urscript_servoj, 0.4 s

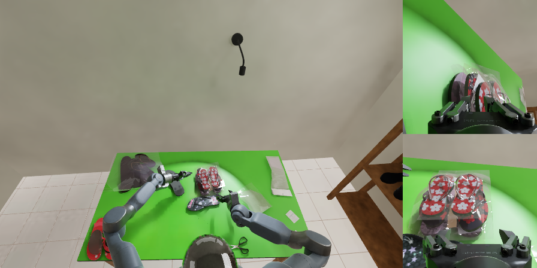R joints -19 37 -39 110 83 -16 45, 569 -158 93, 77 16 -62, 18 -98 -3, 82. L joints -13 -57 67 -53 -140 32 8, 720 56 107, 45 -73 -52, -1 -58 81, 23. Camera -53 22 1300, 70 -4 -71, -7 -100 -1
servoj([-0.3361, 0.6439, -0.6840, 1.9119, 1.4460, -0.2812, 0.7873]) # right
rq_move(51) # right
servoj([-0.2214, -1.0000, 1.1669, -0.9253, -2.4420, 0.5651, 0.1370]) # left
rq_move(197) # left

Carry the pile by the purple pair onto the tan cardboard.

halt
